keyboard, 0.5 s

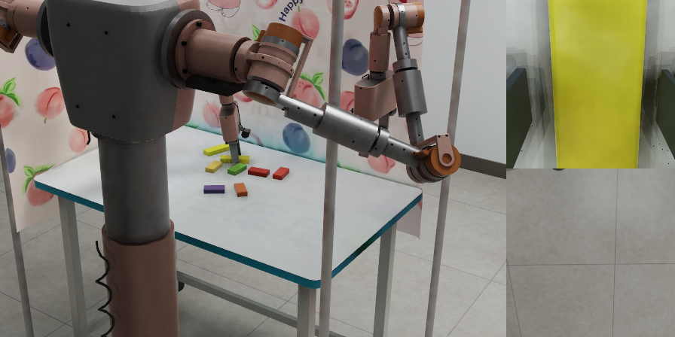R 270 690 1643, 0 100 -1, 58 1 81, 78. L -53 994 2283, 15 99 -2, -8 -1 -100, 46. Camera 1015, 0 41 91, 100 0 0

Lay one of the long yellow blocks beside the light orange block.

L> f1 x23
